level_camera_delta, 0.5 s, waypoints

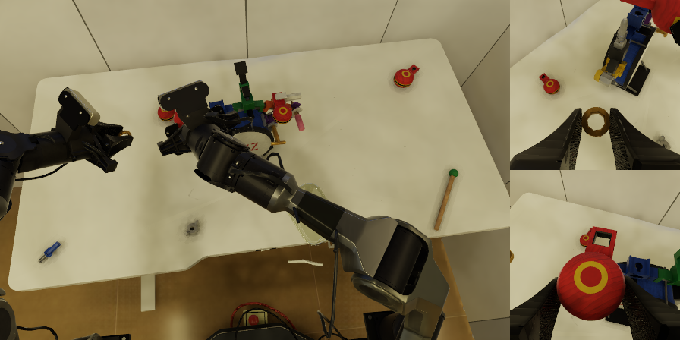R -121 592 378, -34 65 68, 89 0 45, 58. L -263 628 372, 54 64 54, 70 1 -71, 26. Camera 868, 0 90 43, 100 1 0

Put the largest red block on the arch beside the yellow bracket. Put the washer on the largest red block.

R492502505502499500459 L500499501500501500474
